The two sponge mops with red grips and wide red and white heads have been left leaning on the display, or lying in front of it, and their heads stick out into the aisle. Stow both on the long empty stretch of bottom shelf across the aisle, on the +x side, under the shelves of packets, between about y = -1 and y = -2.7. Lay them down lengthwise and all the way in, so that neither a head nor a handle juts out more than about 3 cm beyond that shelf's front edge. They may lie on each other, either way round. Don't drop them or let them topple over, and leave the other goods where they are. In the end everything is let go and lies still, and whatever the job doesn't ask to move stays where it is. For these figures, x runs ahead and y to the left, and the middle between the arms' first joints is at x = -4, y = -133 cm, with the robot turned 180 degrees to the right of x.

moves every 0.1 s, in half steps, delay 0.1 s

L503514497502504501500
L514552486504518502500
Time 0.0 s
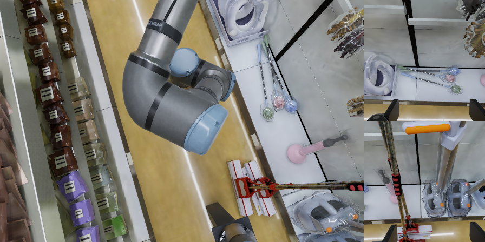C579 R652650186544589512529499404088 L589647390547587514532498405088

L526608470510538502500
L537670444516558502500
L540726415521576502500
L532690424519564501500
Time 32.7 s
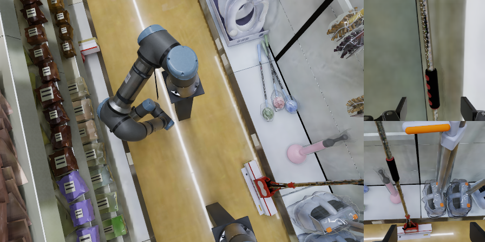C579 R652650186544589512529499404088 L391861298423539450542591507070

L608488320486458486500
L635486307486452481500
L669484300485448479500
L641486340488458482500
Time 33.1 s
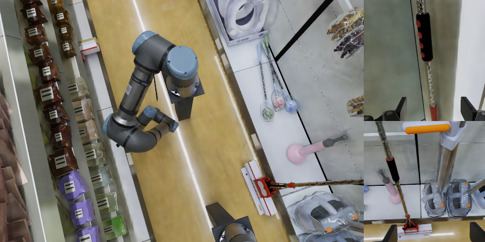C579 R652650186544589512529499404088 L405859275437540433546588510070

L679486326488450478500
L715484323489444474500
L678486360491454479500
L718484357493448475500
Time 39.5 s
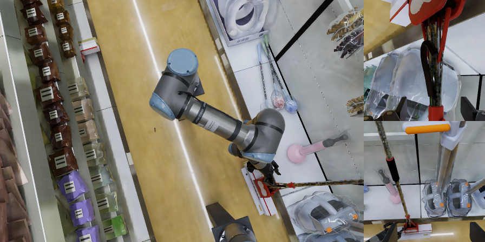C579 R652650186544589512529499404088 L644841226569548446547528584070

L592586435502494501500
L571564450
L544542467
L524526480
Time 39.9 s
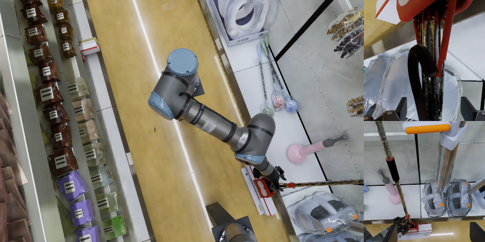C579 R652650186544589512529499404088 L655851219570548448545527585070

L509516489
L502510494
L499508497
L496506498
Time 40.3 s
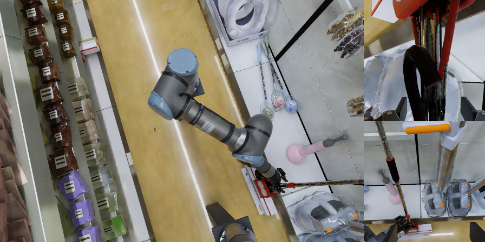C579 R652650186544589512529499404088 L658853217571548448544527586070

L496504500
L496504500
L496504500
L496504500
L496502500
L497502501
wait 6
L497502501500500500460
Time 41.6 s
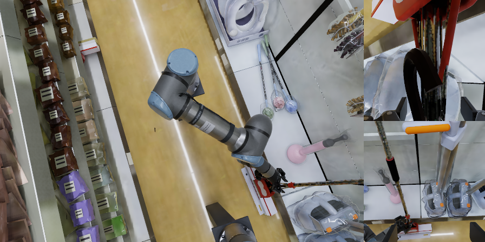C579 R652650186544589512529499404088 L658853217571549448544527586070

L498500499500500500460
L500500500500500500460
hold
L500500500500500500460
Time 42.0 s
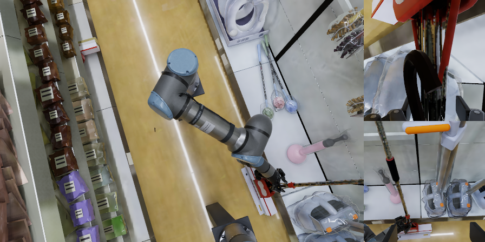C579 R652650186544589512529499404088 L658854217570549448544527586044

L500500500500500500460
L500500500500500500470
L500500500500500500470
L502500501500500500474
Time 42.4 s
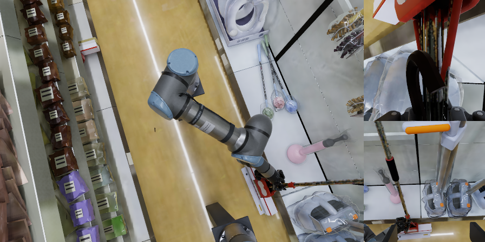C579 R652650186544589512529499404088 L657853217570548448544527585026

L502500501500500500474
L500500500500500500474
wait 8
L494500498
L478496495502496501490
L450488490505492504490
L416476484508486506490
L379460484512482507490
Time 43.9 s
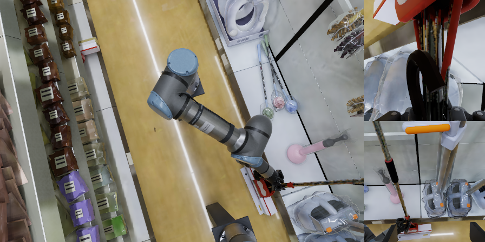C579 R652650186544589512529499404088 L655853217571549450543527586026

L344442489517478505490
L317418501520474504490
L295390518522472499490
L280368538523472497490
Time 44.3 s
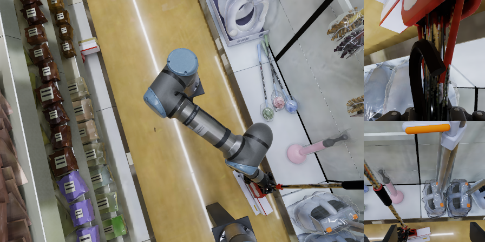C579 R652650186544589512529499404088 L637849216573555460534522592026

L329388537518478494490
L326374553516478492490
L328360569515478489490
L322342584517478485490
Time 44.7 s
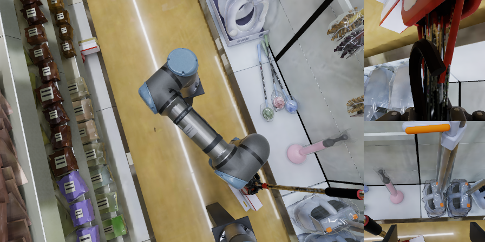C579 R652650186544589512529499404088 L614835221577557473524513596026

L362370570514484488490
L368366577512486486490
L384372575510486487490
L396378571508488486490
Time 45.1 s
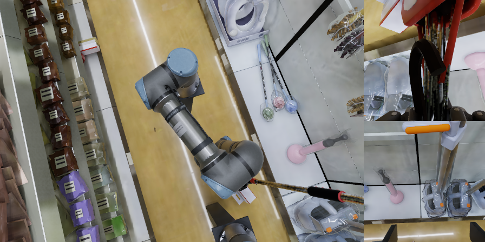C579 R652650186544589512529499404088 L595820230582555483517505598026

L419398559507490488490
L446428540504494491490
L468454524502496494490
L485472511
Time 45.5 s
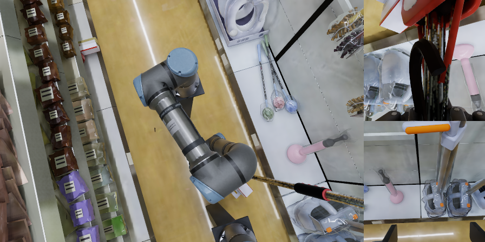C579 R652650186544589512529499404088 L584807238585551489513501599026

L495484502
L498488499
L500492496
L502492496
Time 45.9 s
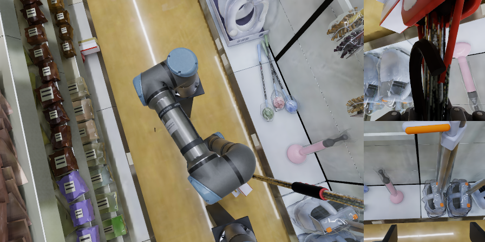C579 R652650186544589512529499404088 L583806239585551489512500599026

L502494496
L502494496
L502494496
L502494496
L502494496
L502494496
L502496496
L501496498
hold
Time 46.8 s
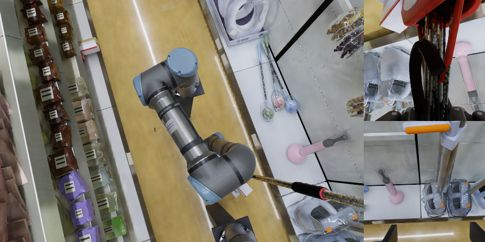C579 R652650186544589512529499404088 L583805239585551489512501599026

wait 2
L492498499
L467486495498500506490
L433470494495498511490
L391450496495496517490
